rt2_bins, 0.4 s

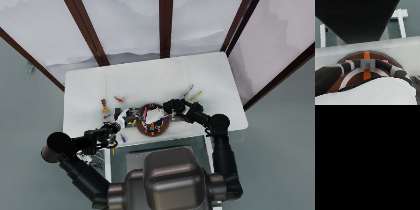R 332 46 98, -51 3 -86, 6 100 -1, 22, tips -30 132 183, -35 170 191, -34 130 137, -57 133 135, -75 133 133. L 403 98 226, 30 -95 6, 82 22 -52, 26, tips 47 128 182, 54 170 190, 48 129 136, 70 130 131, 89 132 128. Camera 40 19 1244, 36 -2 -93, -8 -100 -2

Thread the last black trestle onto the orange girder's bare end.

0 132 128 128 128 128 128 255 128 128 128 128 128 128 128 128 128 128 128 128 128 128 128 128 128 128 128 128 128 180 128 128 128 128 128 128 128 128 128 128 128 128 128 128 128
